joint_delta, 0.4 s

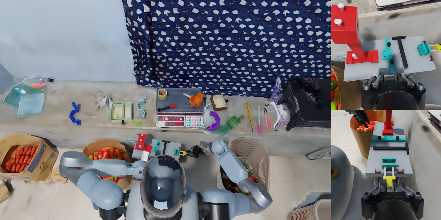R joints -43 42 -6 89 6 -12 -58, 400 -142 -73, 8 65 -76, 99 -12 0, 16. L joints 3 -38 74 -129 -100 6 -67, 340 99 -17, 49 -14 -86, -25 -97 1, 29. Camera -88 -12 1334, 52 2 -85, 4 -100 0

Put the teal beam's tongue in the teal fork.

R500500500500500500500484 L524453491511492449436501
